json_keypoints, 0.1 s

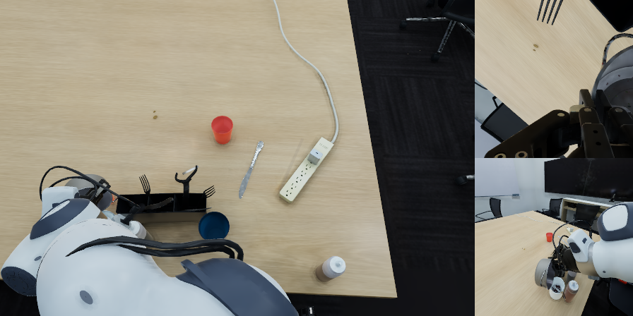R 489 434 206, 76 -1 -65, -46 71 -54, 8. Camera 171 92 986, 46 -1 -89, 0 -100 1
{"arm": {"points": [398.4, 434.4, 284.8, 495.7, 423.7, 214.0, 482.6, 443.8, 198.7]}}

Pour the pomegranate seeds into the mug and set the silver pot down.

{"arm": {"points": [422.1, 416.9, 317.8, 509.4, 404.0, 235.8, 500.2, 419.3, 226.1]}}
